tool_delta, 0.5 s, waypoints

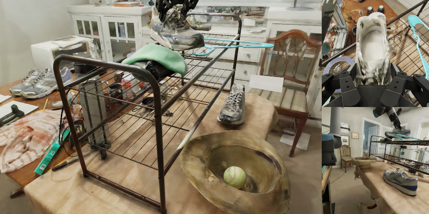R 34 104 758, -24 82 52, 91 0 42, 61. Camera 553, -1 50 86, 100 3 0

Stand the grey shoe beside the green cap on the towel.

R426628462469506535460
